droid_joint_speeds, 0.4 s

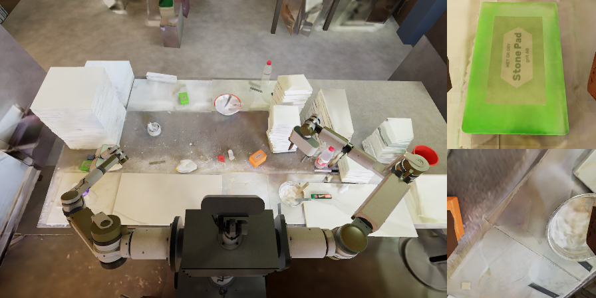R joints -1 41 -95 -91 -89 -82, 510 -393 234, 0 0 -100, -79 -62 0, 83. L joints 32 43 -56 -37 72 -117, 545 796 35, 6 71 -71, 100 -9 0, 84. Camera -149 40 1368, 52 -3 -85, -1 -100 3

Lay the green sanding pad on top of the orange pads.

[0.00, 0.00, 0.00, 0.00, 0.00, 0.00, 0.03, 0.03, 0.04, 0.13, -0.01, -0.09, 0.04, 0.00]
